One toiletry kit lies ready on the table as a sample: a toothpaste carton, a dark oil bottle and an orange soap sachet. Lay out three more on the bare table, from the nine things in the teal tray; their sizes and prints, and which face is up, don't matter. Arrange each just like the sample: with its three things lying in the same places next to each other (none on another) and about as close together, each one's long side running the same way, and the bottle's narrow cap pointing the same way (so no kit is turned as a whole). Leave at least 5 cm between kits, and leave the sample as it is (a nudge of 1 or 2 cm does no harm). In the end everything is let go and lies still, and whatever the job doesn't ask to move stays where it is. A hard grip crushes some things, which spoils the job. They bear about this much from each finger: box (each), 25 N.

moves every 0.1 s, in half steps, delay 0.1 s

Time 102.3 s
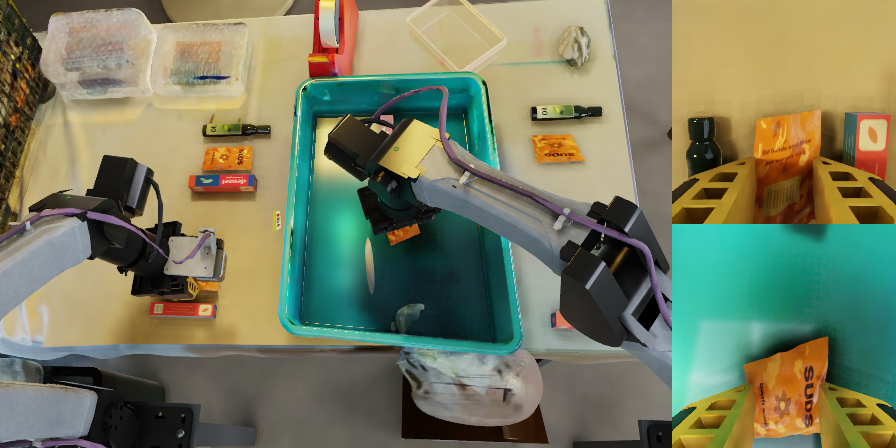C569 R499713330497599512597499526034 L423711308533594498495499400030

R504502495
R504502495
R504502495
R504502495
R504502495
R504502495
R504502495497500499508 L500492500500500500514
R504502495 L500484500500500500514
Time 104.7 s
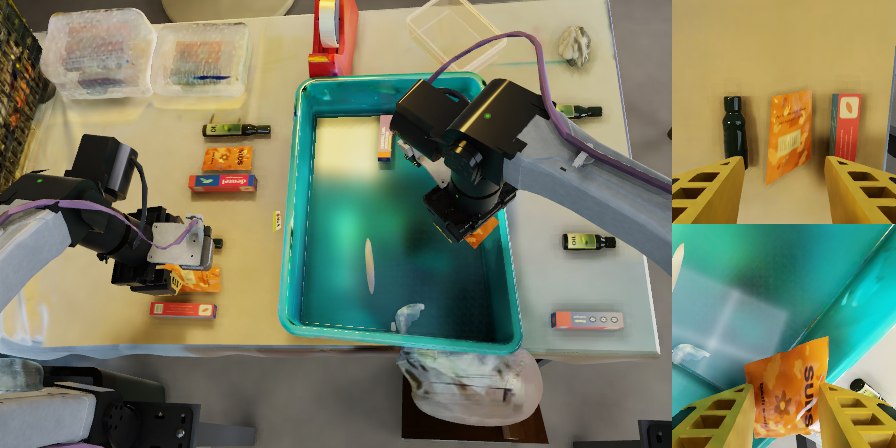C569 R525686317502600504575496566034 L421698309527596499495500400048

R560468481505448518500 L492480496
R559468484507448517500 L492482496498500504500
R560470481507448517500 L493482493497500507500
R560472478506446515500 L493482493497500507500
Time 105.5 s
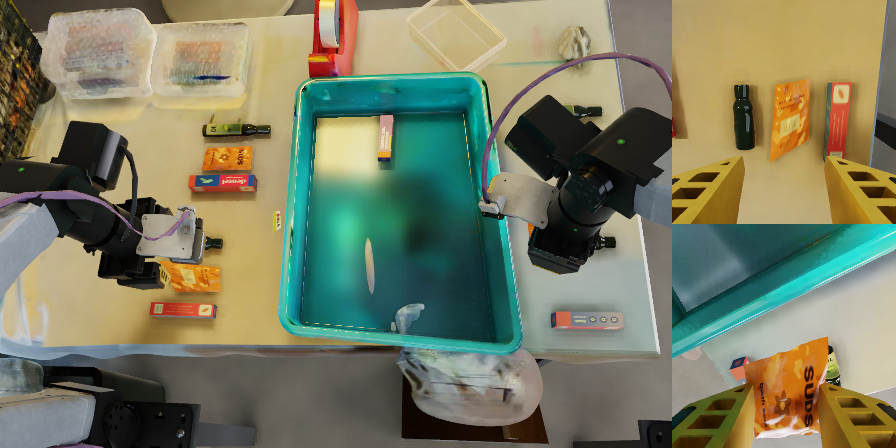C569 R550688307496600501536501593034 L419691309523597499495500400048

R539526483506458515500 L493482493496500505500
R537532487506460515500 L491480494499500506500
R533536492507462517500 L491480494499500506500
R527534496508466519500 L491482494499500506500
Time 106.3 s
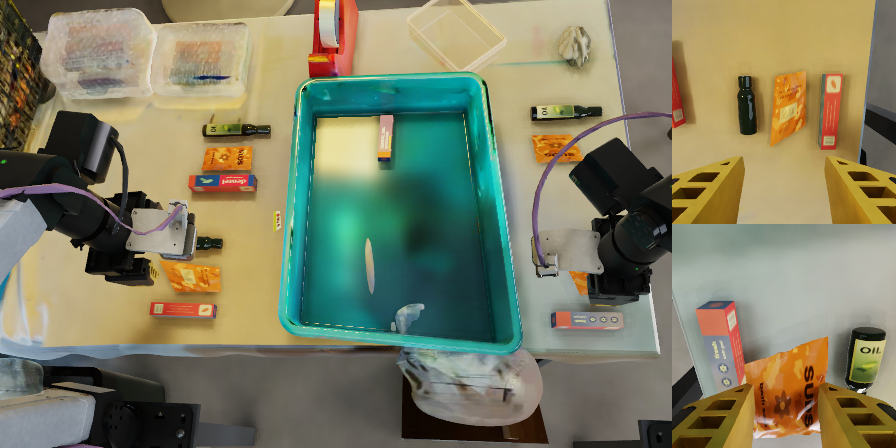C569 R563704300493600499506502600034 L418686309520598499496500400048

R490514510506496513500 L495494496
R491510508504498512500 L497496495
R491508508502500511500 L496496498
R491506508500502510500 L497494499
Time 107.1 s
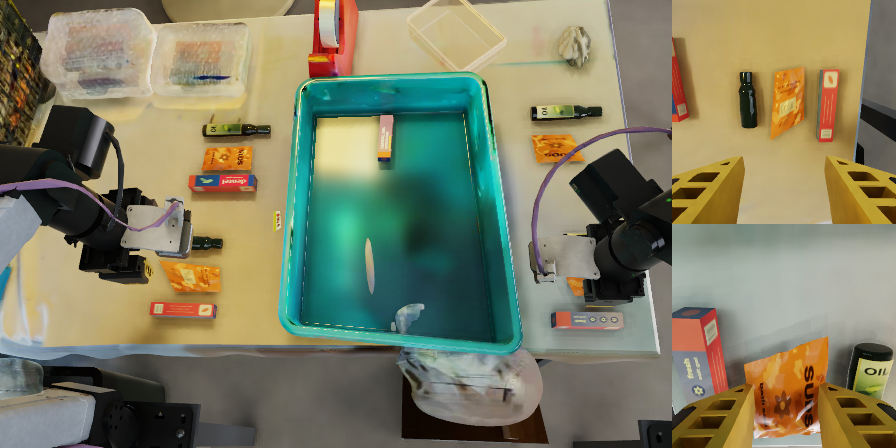C569 R563709301491600502503498600034 L417683309518598499496500400048

R492504503496502508500
R492500503497504507500
R493498500496504508500
R494498499496504508500
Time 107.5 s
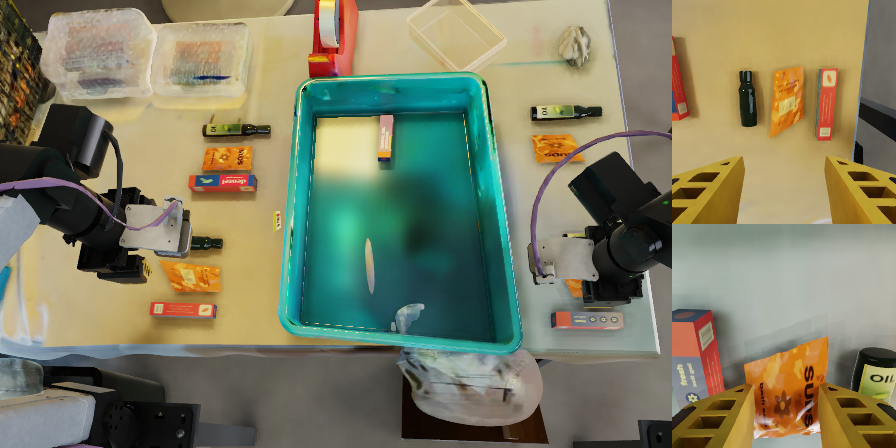C569 R563710301491600503503498600034 L417683309518598499496500400048

R494498499495504506500
R494500499496502505500
R496500498
R497498499
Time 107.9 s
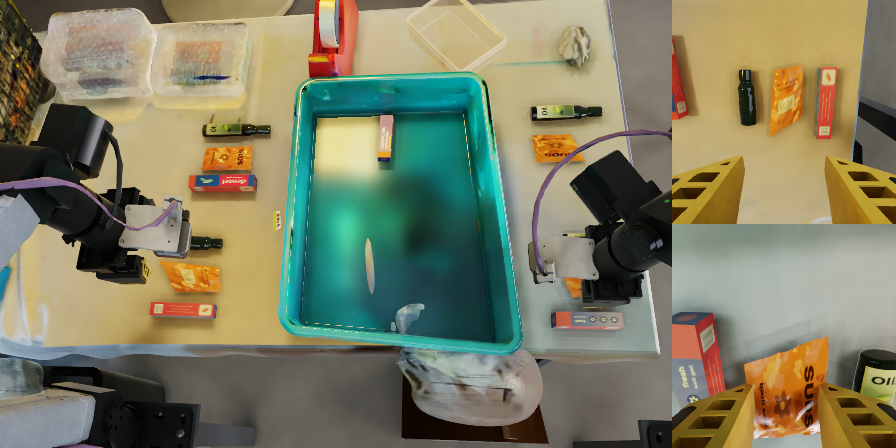C569 R562710301488599501503500600034 L417683309517598499496499400048

hold
hold
hold
hold
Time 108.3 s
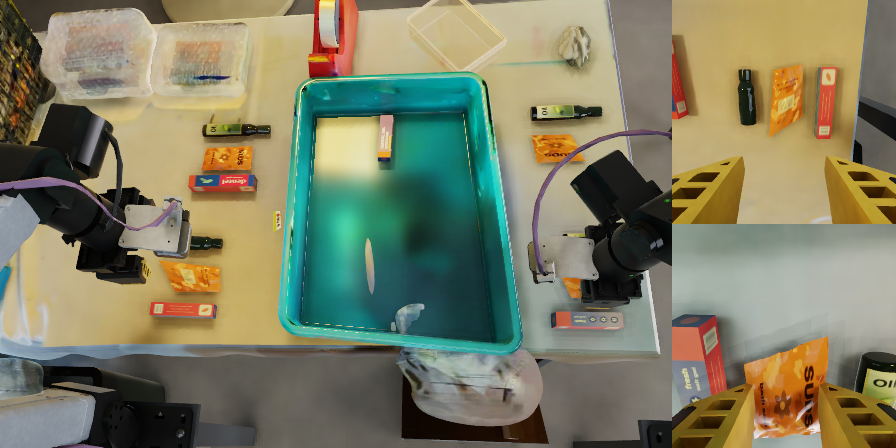C569 R562710301488599500504500600034 L417683309517598499496499400048

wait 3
R499490503500502500515
R499482503500500500515
R498452504500502500509
R498426504
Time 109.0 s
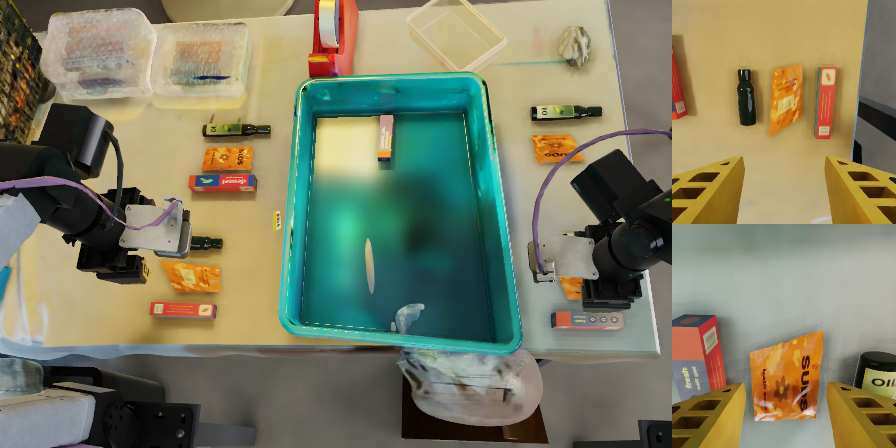C569 R562709301488599500504500600048 L417683309517598498496499400048

R485410513504512499500
R476406519507520500500
R467414525507530500500
R460424527508536497500
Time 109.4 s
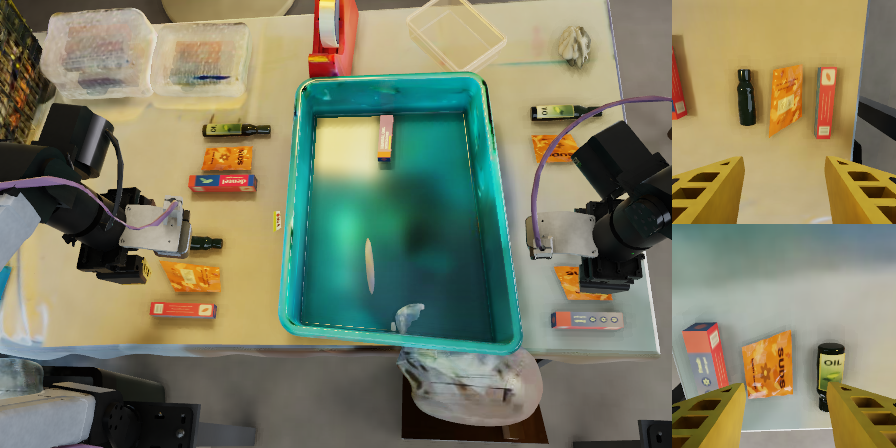C569 R558697307485599504511497599048 L417683309517598498496499400048

R458430531508542497500
R459440536507546495500
R460452540505548494500
R459458543505550494500
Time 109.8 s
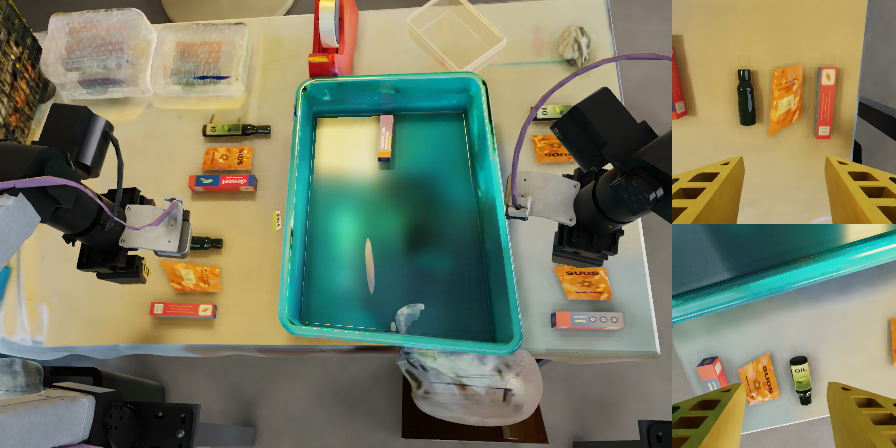C569 R549685314484598512529493596048 L417683309517598498496499400048

R454466546508552497500
R450474551512554499500
R448484555513556501500
R444488560514558503500
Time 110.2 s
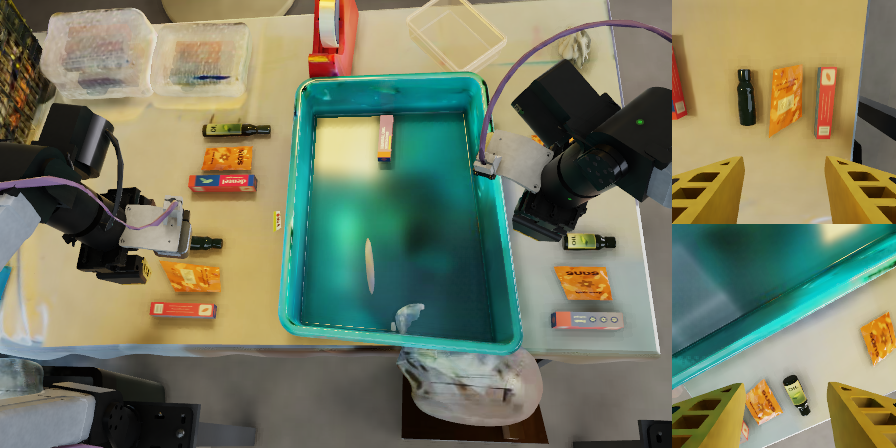C569 R539680322485597519550491586048 L417683309517598498496499400048

R440490565515558504500
R439492566517560508500
R439494566518558509500
R437496567520558511500
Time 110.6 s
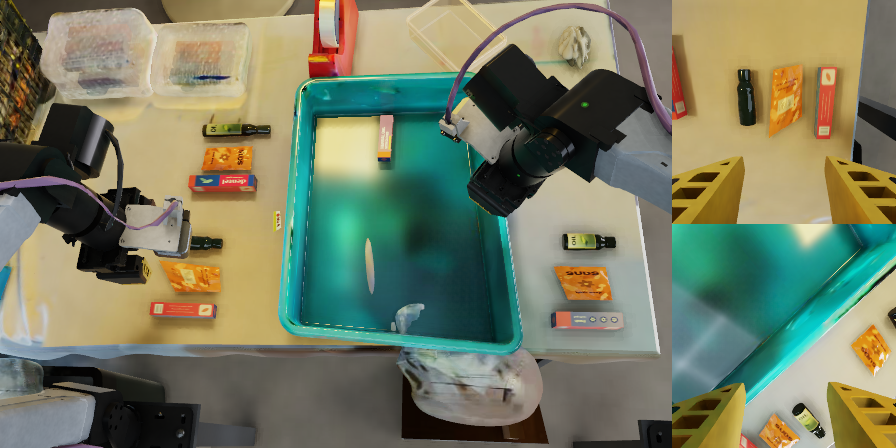C569 R530680331488596526570490571048 L417683309517598498496499400048

R433496573522558514500
R433496575523558516500
R431502576524558517500
R431506576525556519500
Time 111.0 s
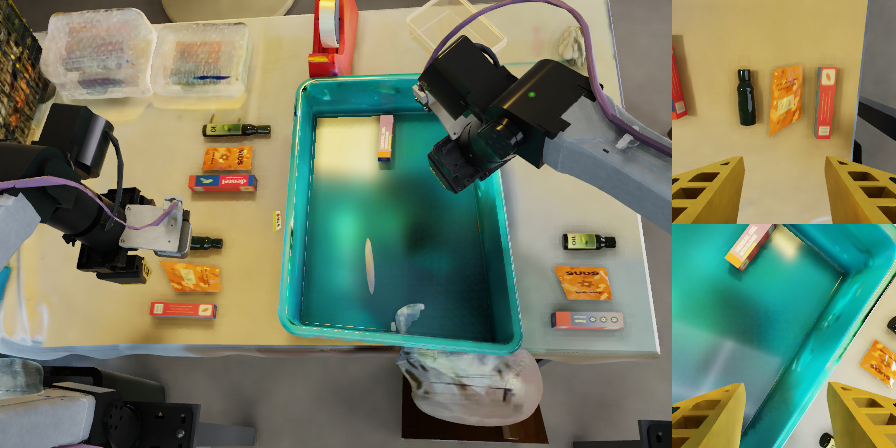C569 R520681340490593534586491550048 L417683309517598498496499400048

R430512575525554519500
R430516575526554521500
R428518576528554522500
R430518575528552522500
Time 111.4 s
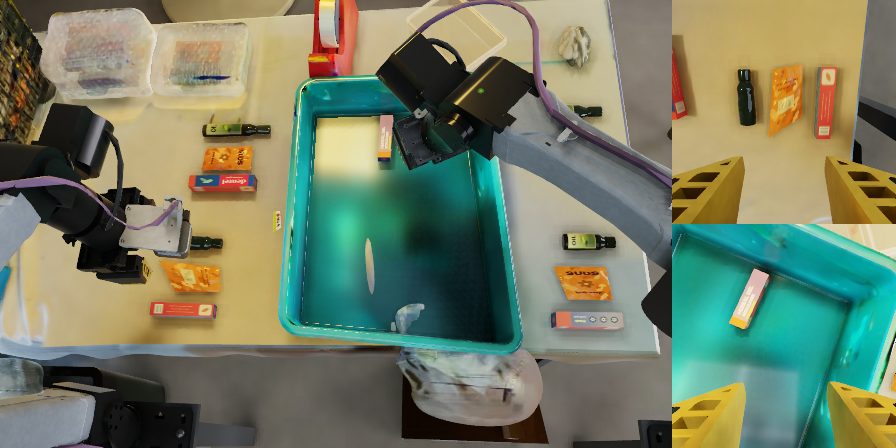C569 R509686350491590543596496528048 L417683309517598498496499400048

R432518574528550527500
R436520569529548528500
R451534556526540523500
R458538546522534519500
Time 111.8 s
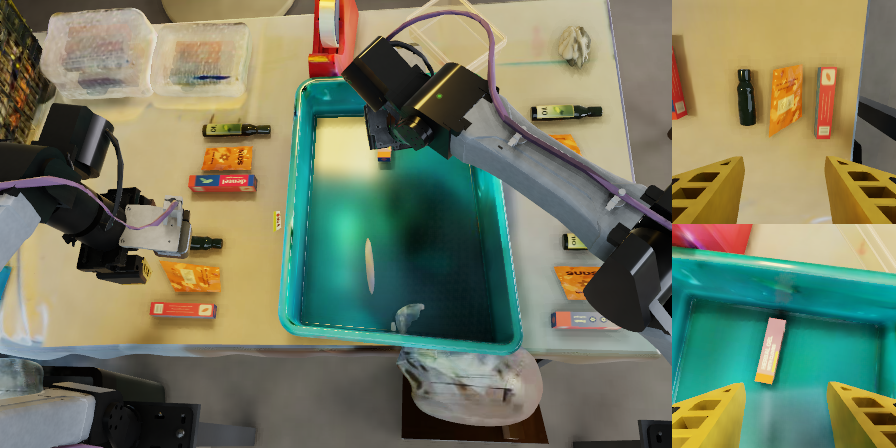C569 R500691359490585552599506508048 L417683309517598498496499400048

R467536537519526514500
R474518530518518509500
R480512524517514508500
R480508521516512506500
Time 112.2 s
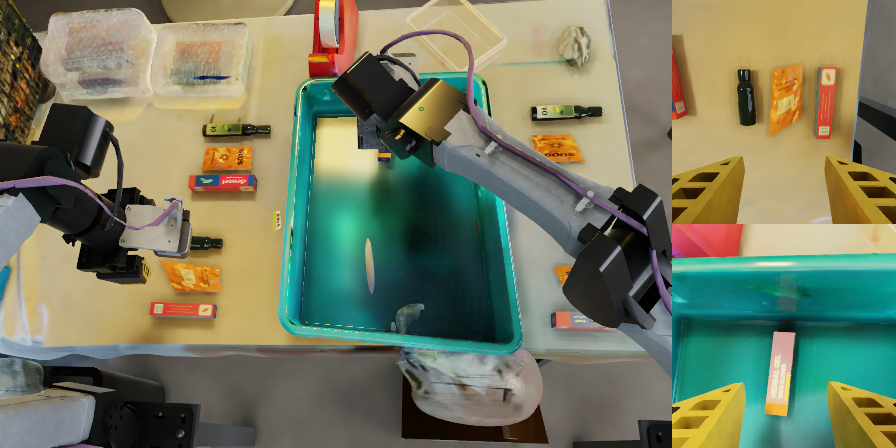C569 R498698362491583554600510501048 L417683309517598498496499400048

R481516518515510504500
R485524513513510501500
R485526513512508499500
R488528511509508499500
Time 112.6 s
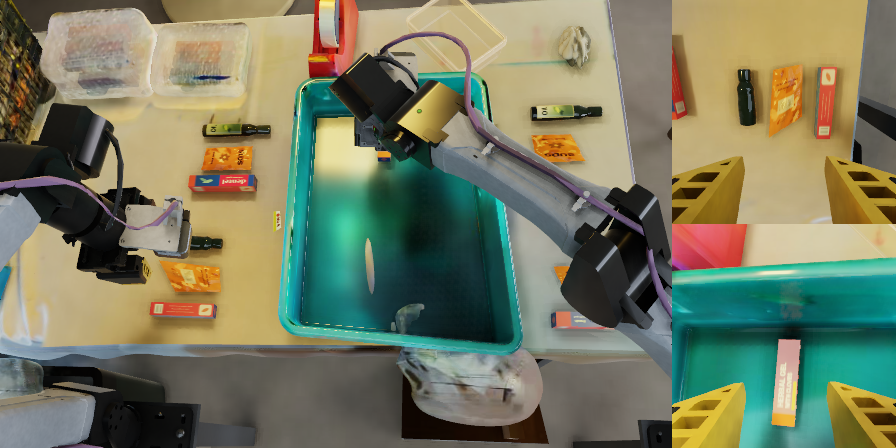C569 R497699363491582556599512499048 L417683309517598498496499400048

R488530511509508499500
R486522512510508500500
R485508513513508501500
R486498515514506503500
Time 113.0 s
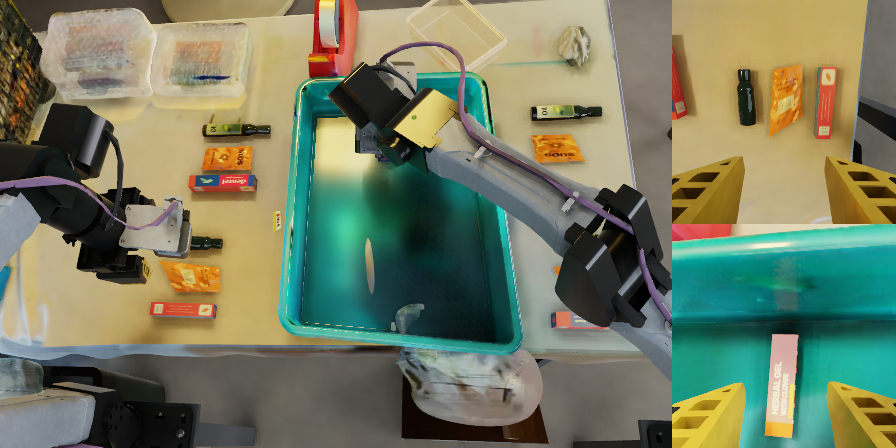C569 R497704363493584554599510497048 L417683309517598498496499400048

R486494515514506503500
R486494512513506501500
R488496511513506501500
R490496510513506501500
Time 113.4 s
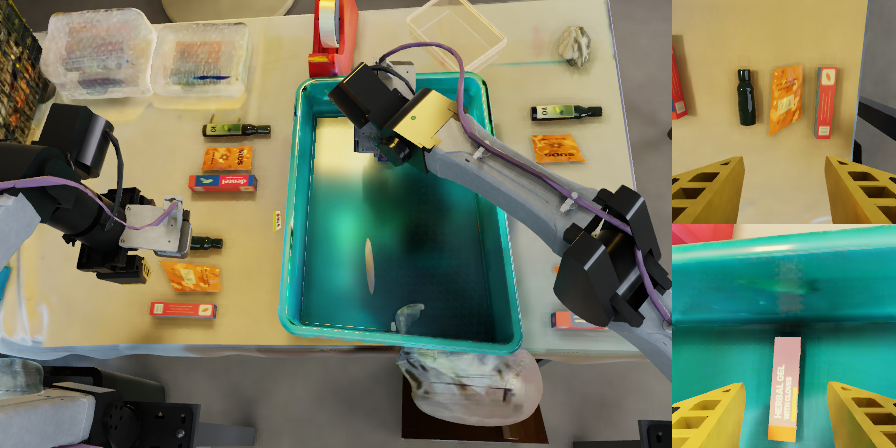C569 R497703364492583556599511497048 L417683309517598498496499400048

R492500506510504500500
R496504505506504498500
R502506503
R504506502
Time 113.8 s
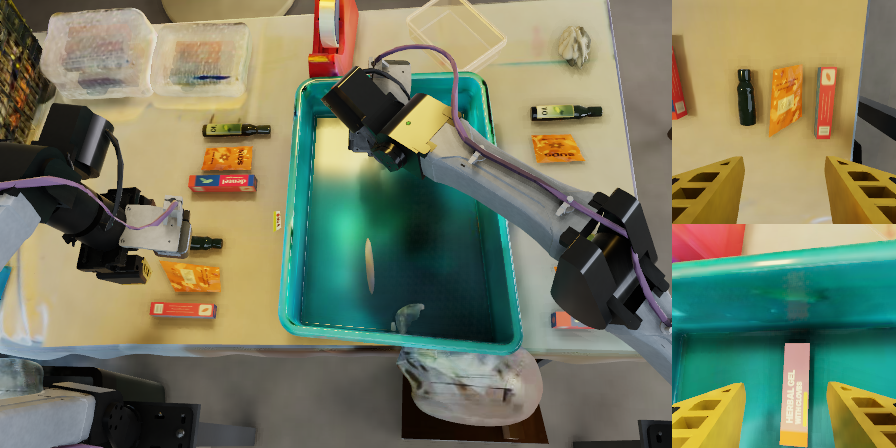C569 R495703364493580559599511496048 L417683309517598498496499400048

hold
R501496502
R500496500
R500496500
R500496500
R500496500
R500496500
R500496500
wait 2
R500508500
R502520499497502499500
R503526501
R503532501496502498500
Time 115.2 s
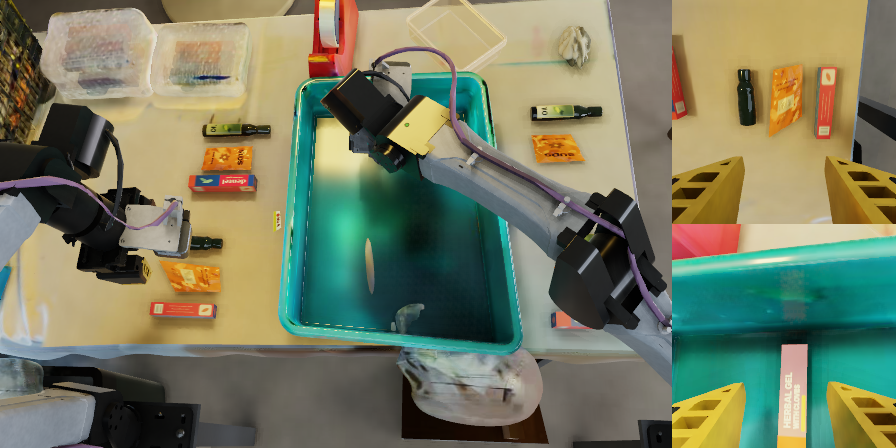C569 R496704364494580560599511495048 L417683309517598498496499400048

R502536499
R503536501
R504534499
R504534499
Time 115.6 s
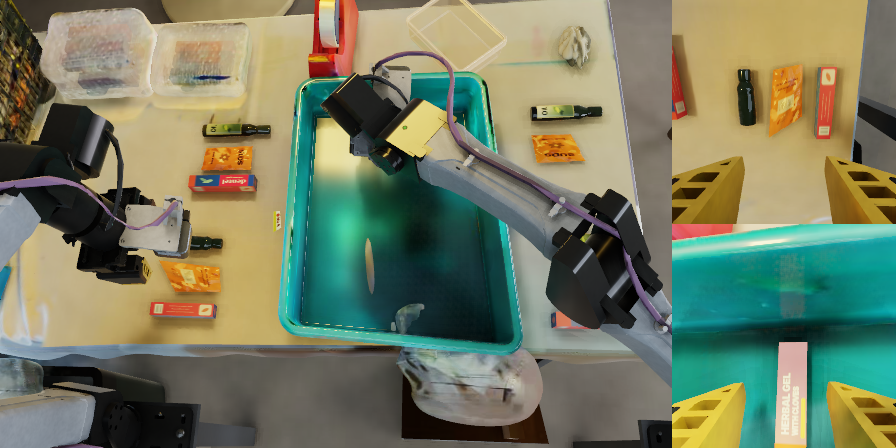C569 R495706364495580559599511494048 L417683309517598498496499400048

R503534498
R502520499
R501512502
R503512501
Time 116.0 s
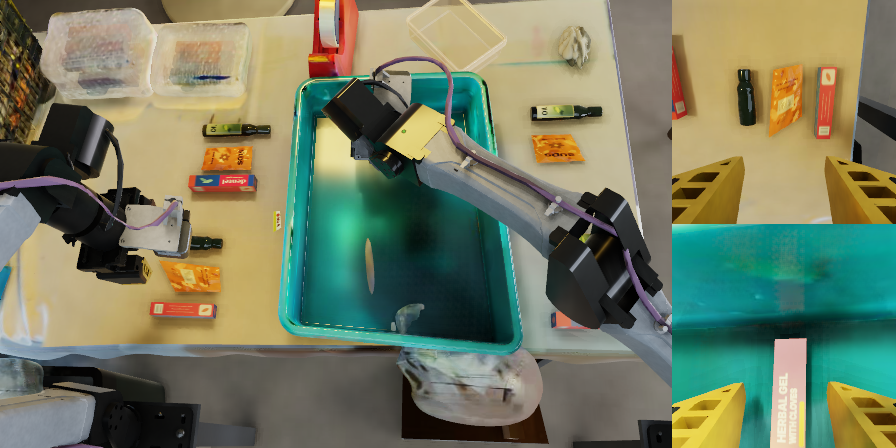C569 R496709364495581559599510494048 L417683309517598498496499400048

R503514501
R504514499
R503510498
R502506499
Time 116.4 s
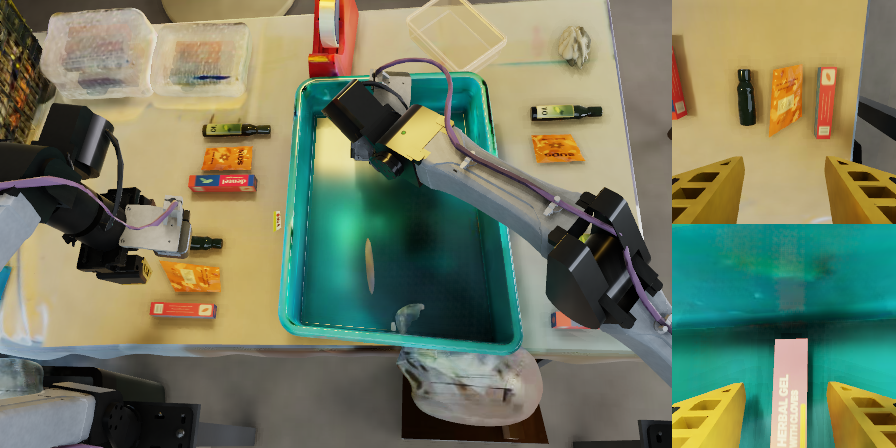C569 R496711364496581558599510494048 L417683309517598498496499400048

hold
R498496501
R498496501
R498496501
hold
R497496499
R497496499
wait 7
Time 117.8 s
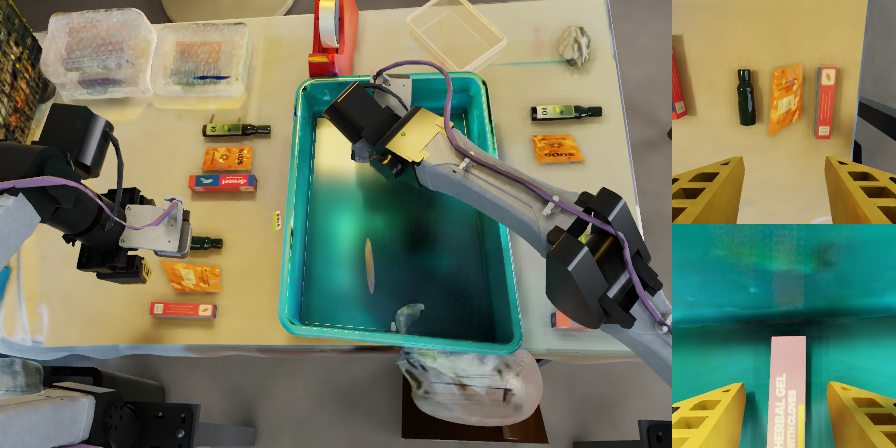C569 R496711364495581559599510494048 L417683309517598498496499400048

R500500500500502500469
R502502499499502498469
R502504499499502498484
R507512495
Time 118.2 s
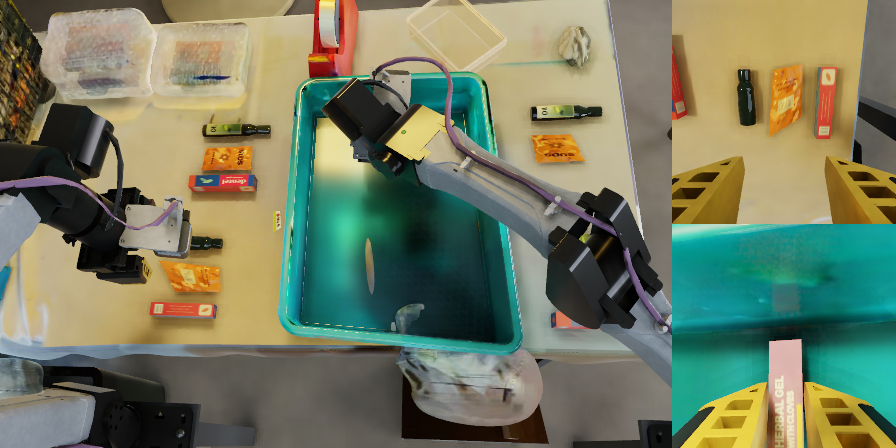C569 R495708365494580560599512494018 L417683309517598498496499400048

R508522494494500495500
R508522494495500493500
R507516495
R503504498
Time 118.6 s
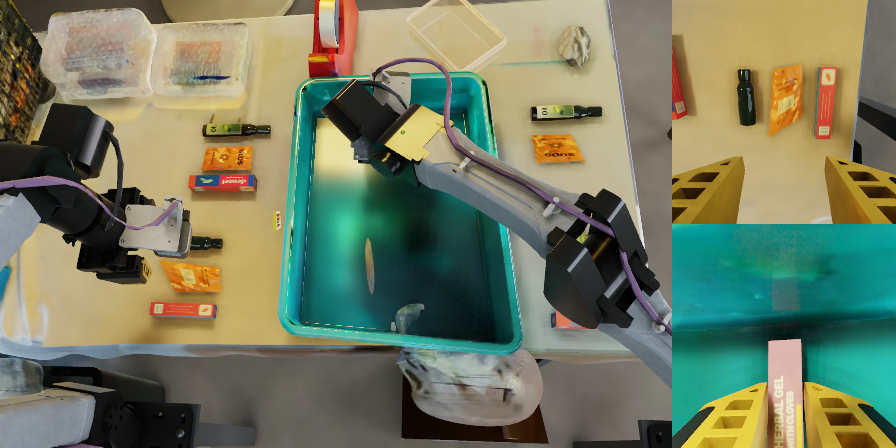C569 R495710364495581559599511493018 L417683309517598498496499400048

R504504499
R503504498
R503504498
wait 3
R502504499500500500495
R503504498500500500495
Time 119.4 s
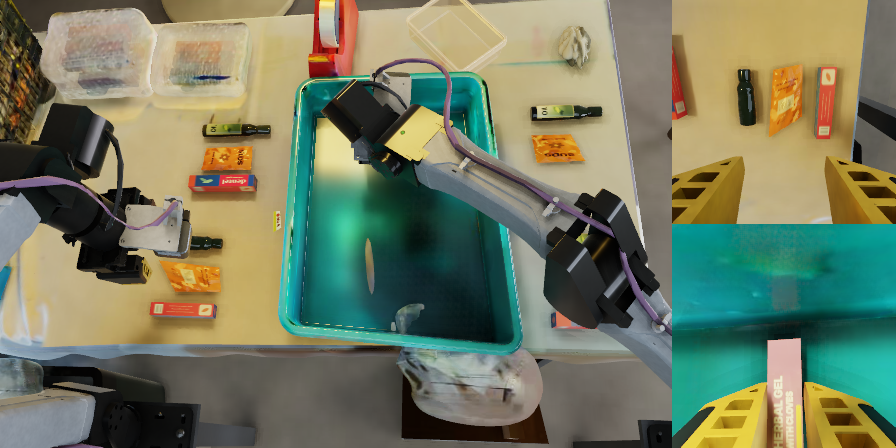C569 R496710364496581558599510493017 L417683309517598498496499400048

R503504498500500500495
R503504498497500499495
R499504496
R499502496
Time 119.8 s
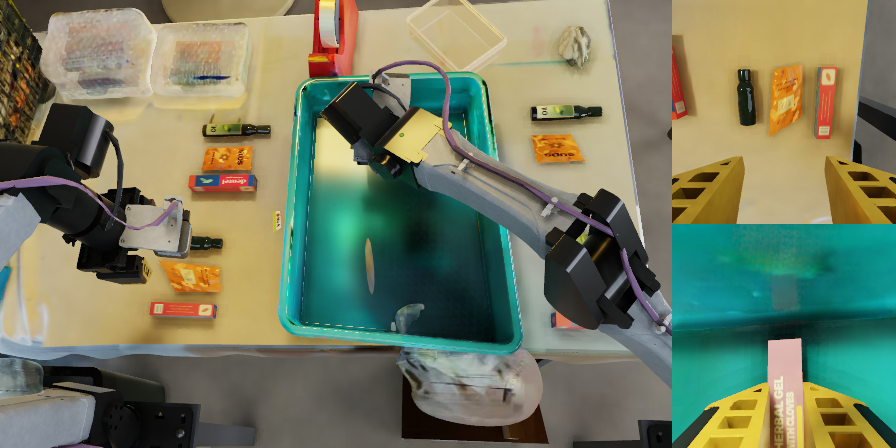C569 R496710364496580559599510493015 L417683309517598498496499400048

R498502494498498501508
R498502497
R498504494
R499504496
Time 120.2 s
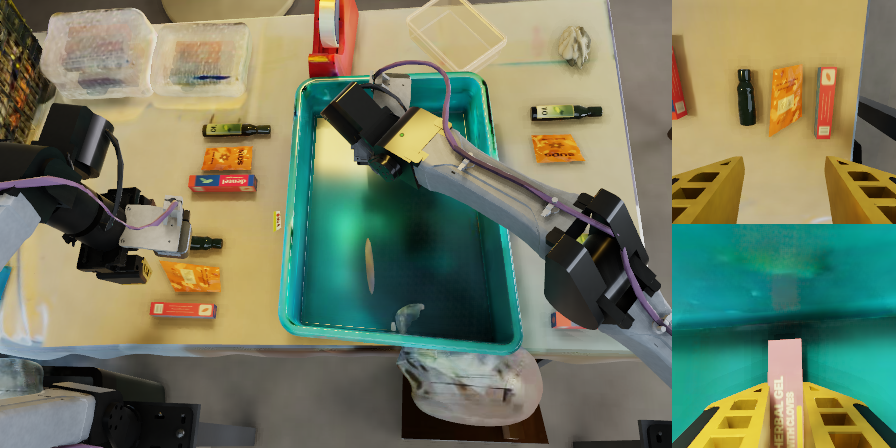C569 R496710364496580559599510493014 L417683309517598498496499400048

R499474496
R501446497501498504500
R499416498505496507500
R494390502510496510500
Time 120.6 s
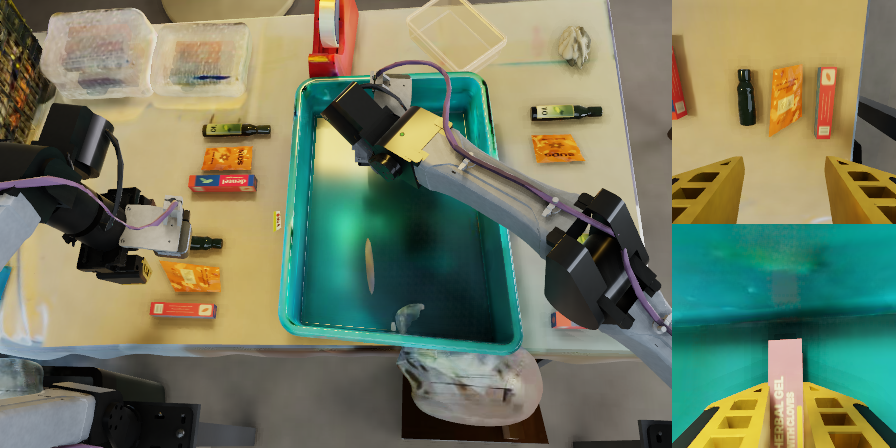C569 R496710364497581558599509493014 L417683309517598498496499400048

R494362502512494514500
R497336502516492516500
R491342508518492519500
R507346503511482509500
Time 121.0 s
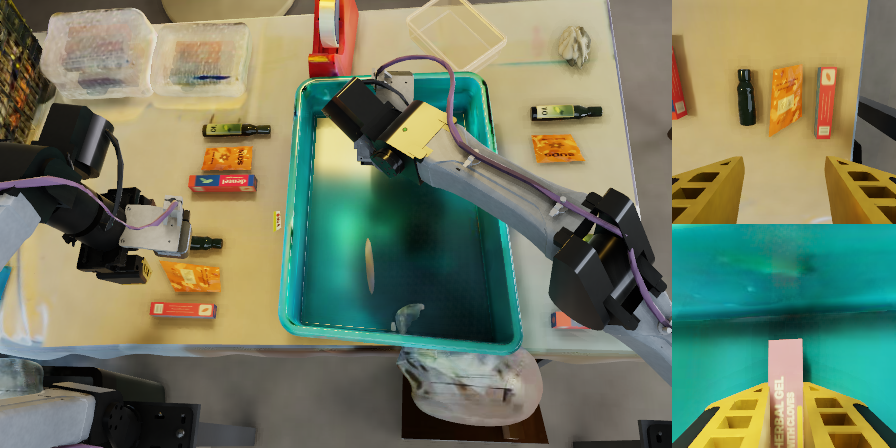C569 R497703362496582558599509495014 L417683309517598498496499400048

R525364497503474501500
R545386491492466491500
R556392490488462489500
R559386486490456492500
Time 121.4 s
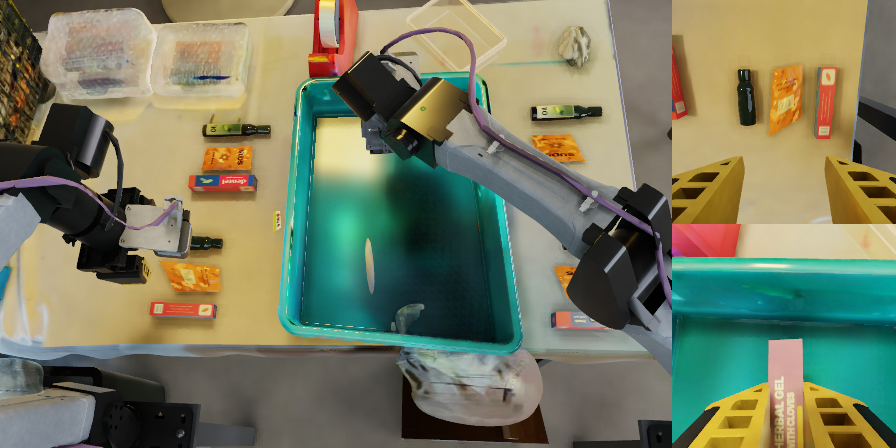C569 R503696361495586551600502506014 L417683309517598498496499400048

R554378483495452496500
R550376478498448501500
R546382478501446502500
R546402478502444503500
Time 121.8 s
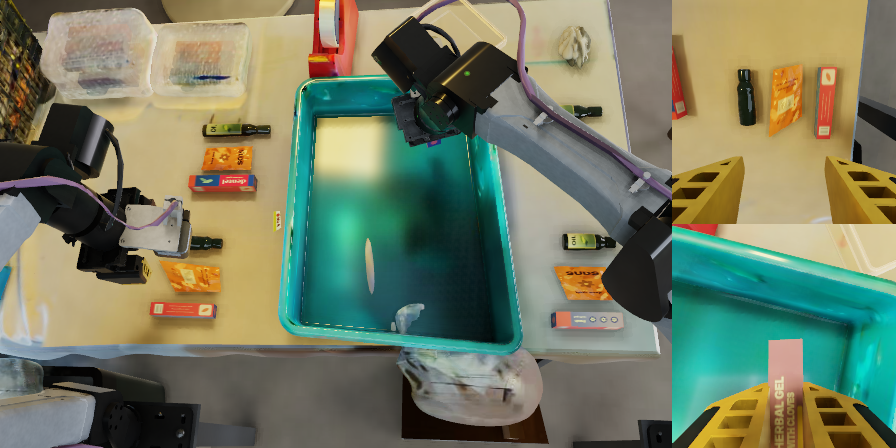C569 R513688357491591541596498527014 L417683309517598498496499400048

R547418480502444506500
R548430482503444508500
R543426488508442512500
R538424491512442514500
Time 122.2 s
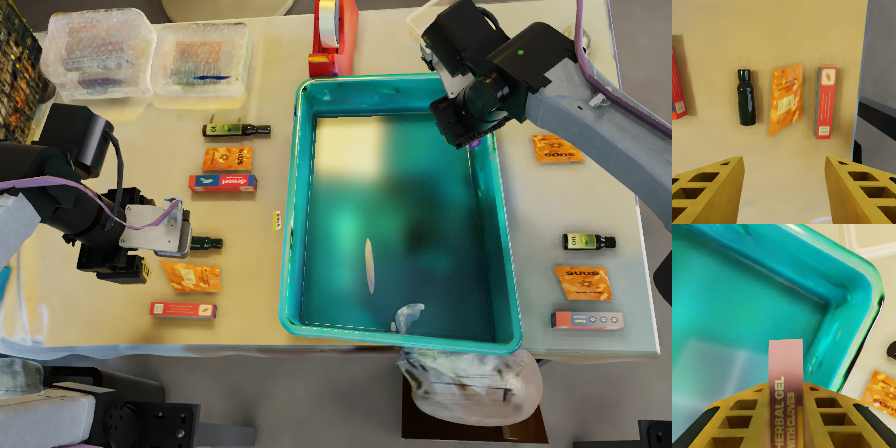C569 R525687353487595529588497548014 L417683309517598498496499400048

R533422492514440517500
R532424493515440519500
R533428492515440519500
R535432491518440519500
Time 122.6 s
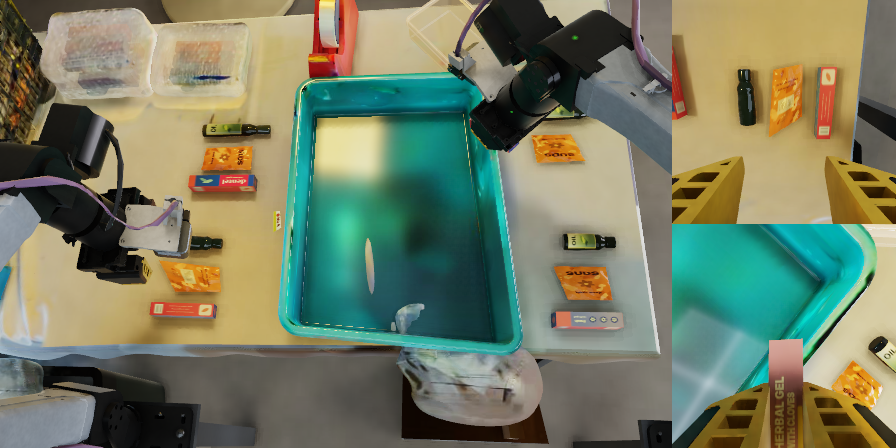C569 R535686350479596520574502568014 L417683309517598498496499400048

R537436487518440519500
R536440485519438521500
R537440487520438522500
R539454486520440522500
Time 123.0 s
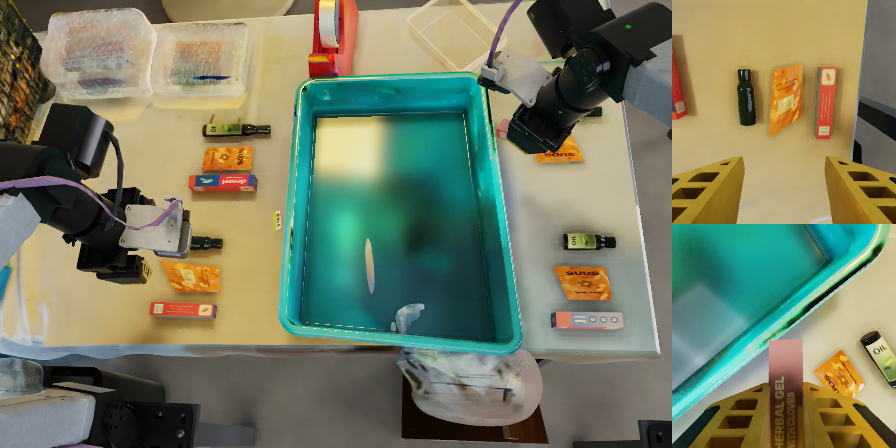C569 R544686347471595513555505583014 L417683309517598498496499400048

R538468481519440524500
R535484481519440524500
R533496485523442526500
R531502488525444526500
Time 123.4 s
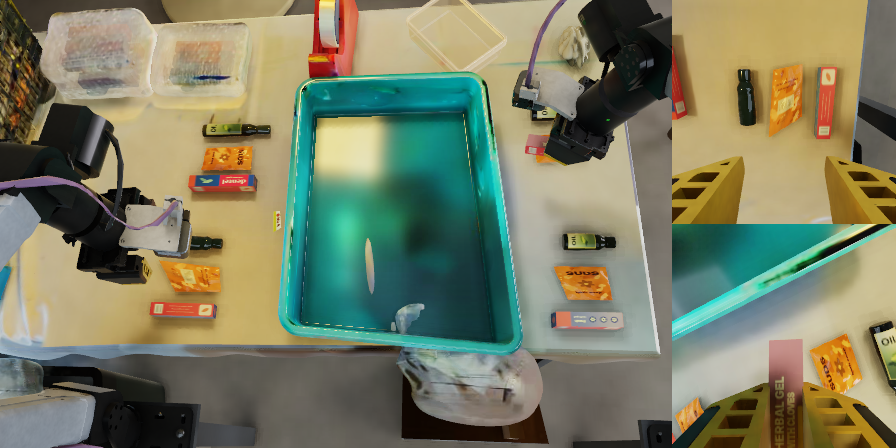C569 R554692342464593502533510594014 L417683309517598498496499400048

R529502492526446528500
R518506502530452526500
R507510507529460524500
R494502509525472522500
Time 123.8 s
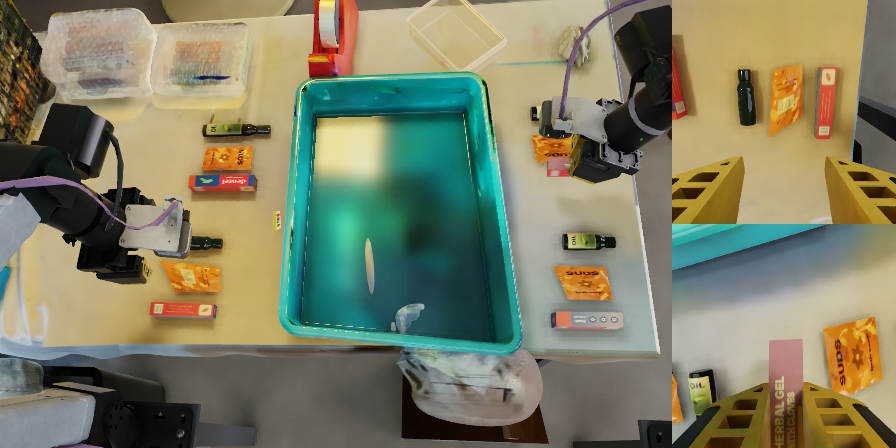C569 R562701339458591497513509599014 L417683309517598498496499400048

R485504513522480519500
R482508517519488516500
R484514516515492514500
R486514515512494514500
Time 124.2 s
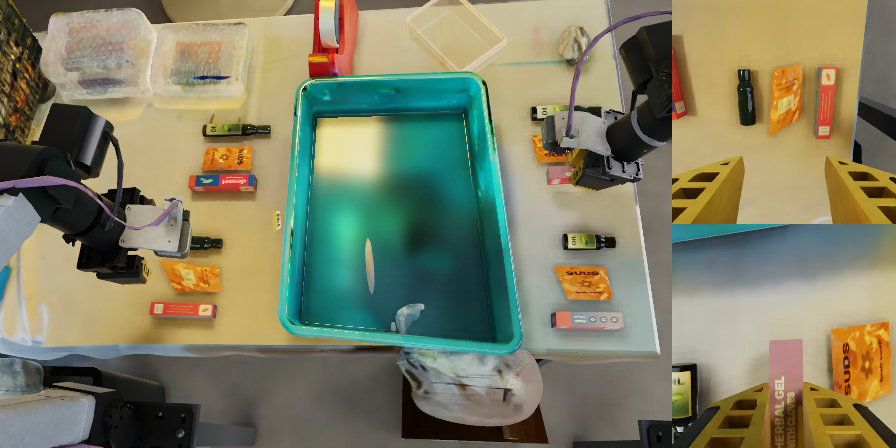C569 R562704339456590499507504600014 L417683309517598498496499400048

R487512513511494512500
R488510511508496512500
R488508511508496512500
R488506511508496512500
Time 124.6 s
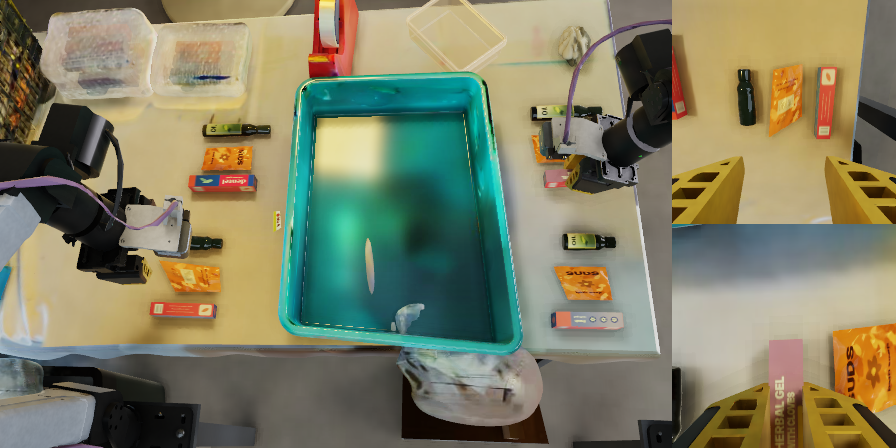C569 R561708340455590500506503600014 L417683309517598498496499400048

R488508508508496512500
R488508508506496513500
R488504508506498513500
R487498509505498511500
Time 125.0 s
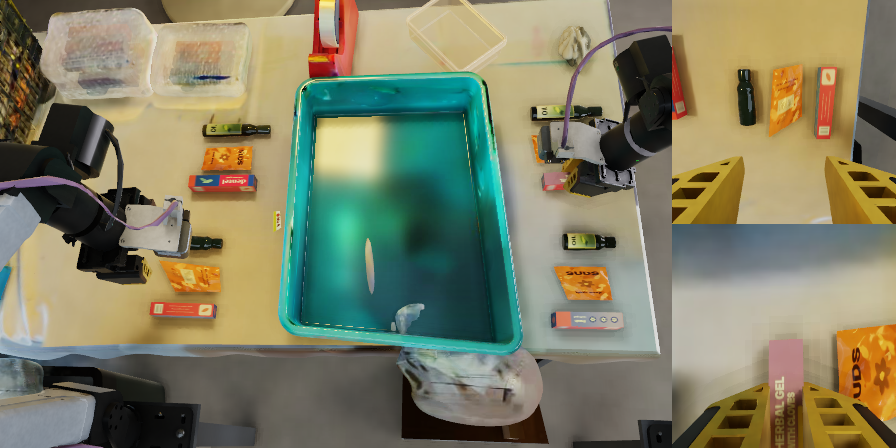C569 R561710339455589500506503600014 L417683309517598498496499400048

R488498508505498511500
R489498505504498509500
R489496505504496509500
R489496505504498509500
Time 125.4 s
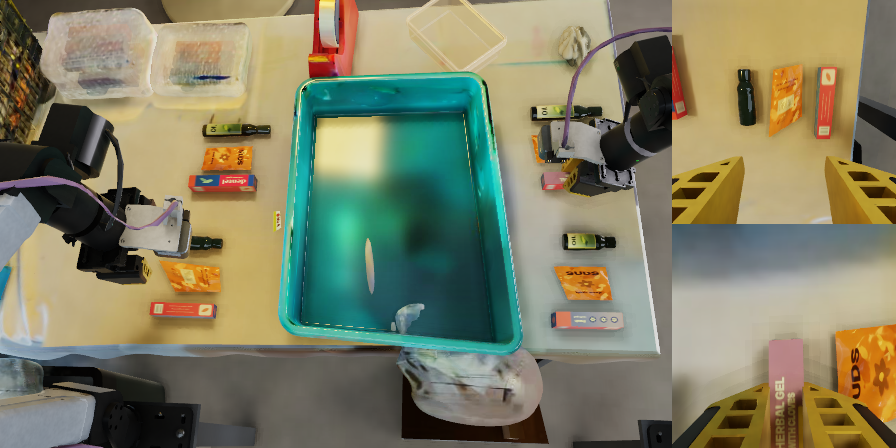C569 R561710340454589501506502600014 L417683309517598498496499400048

R491496504503498508500
R492494503505498507500
R495494503
R498496501
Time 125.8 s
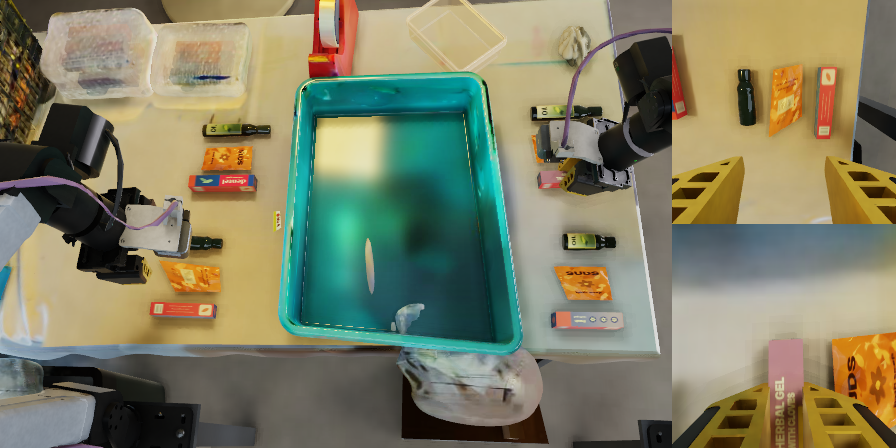C569 R560711340451587501505501600014 L417683309517598498496499400048

R499494503
R501494502
R503496501
R503496501
R501496502
R500496500
R500496500
R500496500
R500494500
R499494503
R499494503
R499494503
R499494503
R499494503
R499496503
R499496503
R499488503502500499514
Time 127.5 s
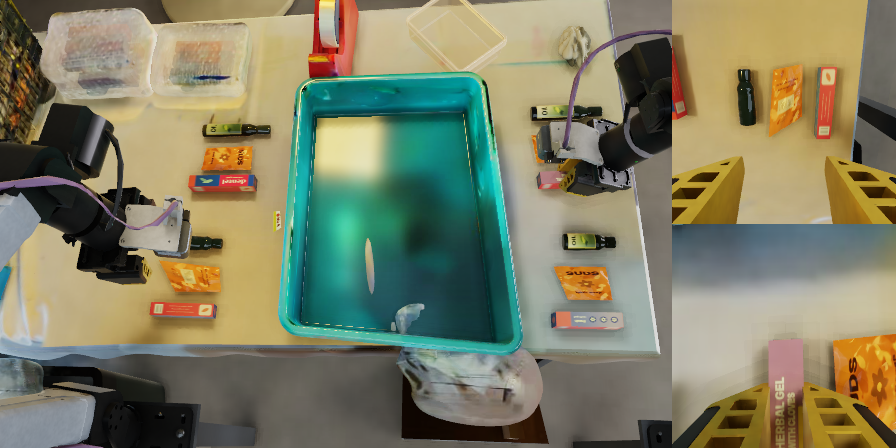C569 R560711340451587501504501600014 L417683309517598498496499400048

R499480503500500500514
R499454503502500499508
R499430503
R502410499
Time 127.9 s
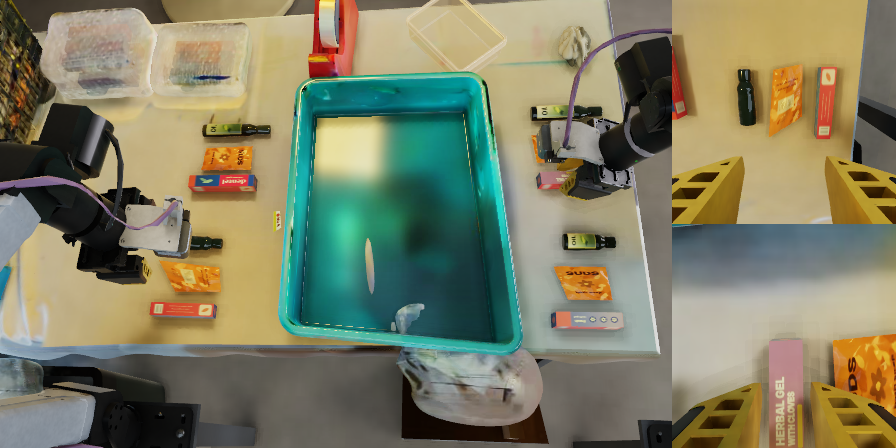C569 R560708341451587502504501600027 L417683309517598498496499400048

R503404493499500496500
R508414473495500486524
R513426455492500478524
R521436442490502468512
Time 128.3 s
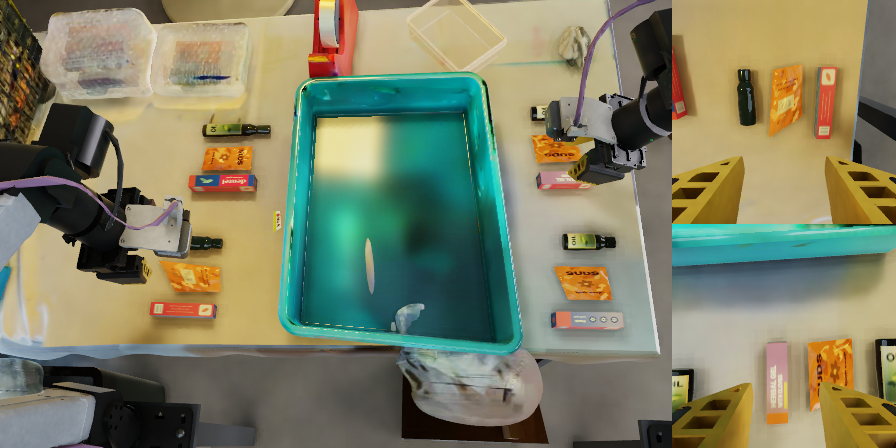C569 R561694341452588505504497600050 L417683309517598498496499400048

R519438436489502464500
R521438435493502461500
R526440436492504460500
R526458453493506468500
